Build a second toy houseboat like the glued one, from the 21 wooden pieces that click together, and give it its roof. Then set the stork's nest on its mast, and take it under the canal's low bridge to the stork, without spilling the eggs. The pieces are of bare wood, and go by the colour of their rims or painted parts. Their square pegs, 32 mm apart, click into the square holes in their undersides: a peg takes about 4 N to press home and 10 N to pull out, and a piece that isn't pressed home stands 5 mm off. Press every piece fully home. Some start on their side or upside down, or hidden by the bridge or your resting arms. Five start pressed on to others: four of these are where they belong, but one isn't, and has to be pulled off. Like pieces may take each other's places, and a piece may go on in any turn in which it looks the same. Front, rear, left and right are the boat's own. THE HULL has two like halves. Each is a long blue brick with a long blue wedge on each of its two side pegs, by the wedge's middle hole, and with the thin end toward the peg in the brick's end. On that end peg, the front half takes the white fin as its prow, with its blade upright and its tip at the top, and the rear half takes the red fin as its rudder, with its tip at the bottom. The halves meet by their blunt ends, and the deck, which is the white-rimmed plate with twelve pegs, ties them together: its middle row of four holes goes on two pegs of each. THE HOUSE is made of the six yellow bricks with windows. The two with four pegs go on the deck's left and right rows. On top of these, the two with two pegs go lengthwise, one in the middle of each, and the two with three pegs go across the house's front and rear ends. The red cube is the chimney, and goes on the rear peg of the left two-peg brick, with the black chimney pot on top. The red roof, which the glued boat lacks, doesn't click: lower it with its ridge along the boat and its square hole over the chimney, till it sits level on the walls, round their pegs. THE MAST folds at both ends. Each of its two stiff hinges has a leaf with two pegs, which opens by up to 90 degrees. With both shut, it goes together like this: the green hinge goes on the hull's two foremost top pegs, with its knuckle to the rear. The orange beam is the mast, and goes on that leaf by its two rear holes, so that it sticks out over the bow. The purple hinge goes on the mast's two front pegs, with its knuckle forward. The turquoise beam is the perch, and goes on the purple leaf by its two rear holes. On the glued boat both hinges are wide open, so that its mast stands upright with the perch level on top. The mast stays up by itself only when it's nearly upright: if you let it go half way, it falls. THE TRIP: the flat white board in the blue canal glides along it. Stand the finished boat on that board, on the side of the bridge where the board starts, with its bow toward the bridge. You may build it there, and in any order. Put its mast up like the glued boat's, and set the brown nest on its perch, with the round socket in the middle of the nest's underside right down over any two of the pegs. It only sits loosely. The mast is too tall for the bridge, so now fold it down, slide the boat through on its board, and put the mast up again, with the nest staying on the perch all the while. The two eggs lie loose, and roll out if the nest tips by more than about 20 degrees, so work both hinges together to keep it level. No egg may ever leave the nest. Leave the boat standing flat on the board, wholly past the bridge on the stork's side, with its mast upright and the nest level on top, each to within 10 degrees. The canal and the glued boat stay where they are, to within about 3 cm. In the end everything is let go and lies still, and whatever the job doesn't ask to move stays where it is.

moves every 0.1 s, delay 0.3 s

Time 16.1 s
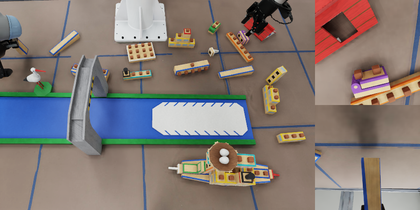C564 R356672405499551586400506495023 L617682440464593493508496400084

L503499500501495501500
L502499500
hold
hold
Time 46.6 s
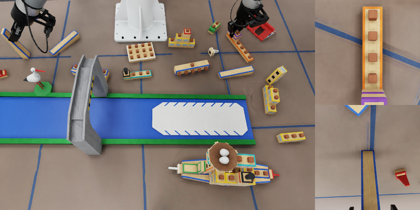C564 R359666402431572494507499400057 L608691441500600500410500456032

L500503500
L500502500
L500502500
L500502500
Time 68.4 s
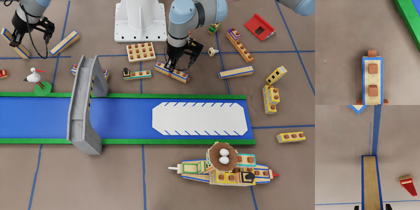C564 R355675402431572494508499400031 L527690384501600500455500411014

R500500500500500500468 L500491500500500500486
R500496500 L500480500
R500491500 L500471499
R500480500 L500469499
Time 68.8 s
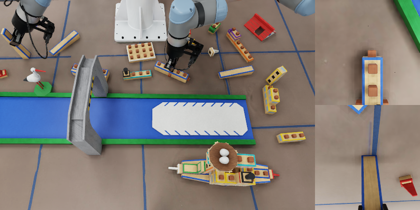C564 R355675402431572494508499400031 L527689384501600499455500410014

R500470500 L500471498
R500469500 L500479499
R500471500 L500486499
R500479500 L500492499
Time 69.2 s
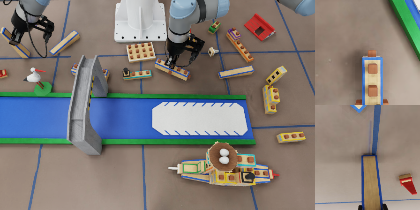C564 R355673402431572494508499400031 L527684384501600499455500411014

R500486500 L500495499
R500492499 L500497499
R500495499 L500498498
R499498499 L500499498
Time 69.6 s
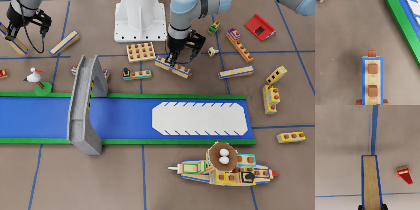C564 R355667402431572494508499400031 L527680384501600499455500411014

R499499500 L500499498
hold
hold
hold
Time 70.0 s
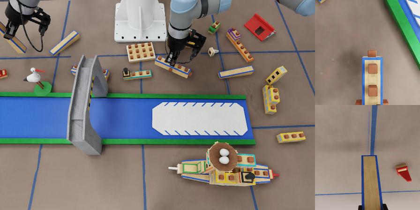C564 R355665402431572494508499400031 L527680384501600499455500411014

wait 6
R505498498500497498490 L497494500500501501490
R509495496500495496490 L495488500499503501490
R523486491501488488490 L488469499498507503490
R536477487501481481490 L481452497497511505490
R553466482501473473490 L472429495495517508490
R565458478501466466490 L465410494494521510490
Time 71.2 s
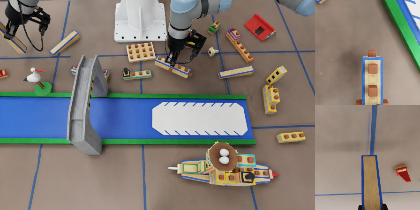C564 R355665402432573492510499401031 L527679384500600500454500411014

R572453476501463463490 L457396493492527512490
R576450476501462462490 L451387492491531514490
R577448476500461461490 L439390490489539517490
R577447475500461461490 L429395488487545520490
